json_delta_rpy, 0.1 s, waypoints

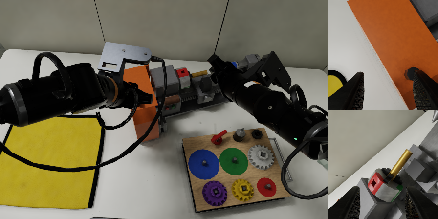R 398 -166 224, 79 28 -55, -25 -66 -71, 38. L 336 64 215, 56 -9 -83, -15 -99 0, 40. Camera 6 -54 708, 51 3 -86, 6 -100 0

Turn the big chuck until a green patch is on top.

{"right": {"position": {"x": -0.2, "y": 7.7, "z": -5.8}, "rotation": {"roll": 0.9, "pitch": 1.0, "yaw": 0.6}, "grip": 0.39}, "left": {"position": {"x": -0.1, "y": 1.8, "z": 0.1}, "rotation": {"roll": 0.3, "pitch": 0.2, "yaw": 0.4}}}
